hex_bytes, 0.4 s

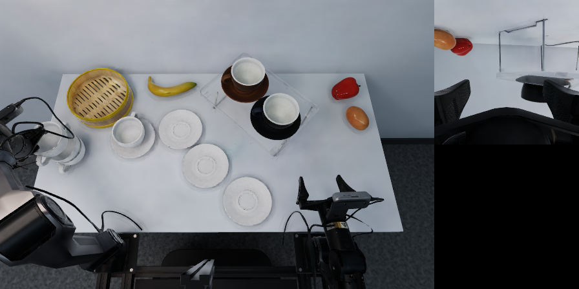R 290 737 186, -2 31 95, -100 4 -4, 99. L -531 713 270, -26 94 23, -69 -1 -73, 8. Camera 881, 0 93 37, 100 0 0

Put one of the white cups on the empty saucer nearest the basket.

8008008008008008000008018007FC7FF7FB800FFF
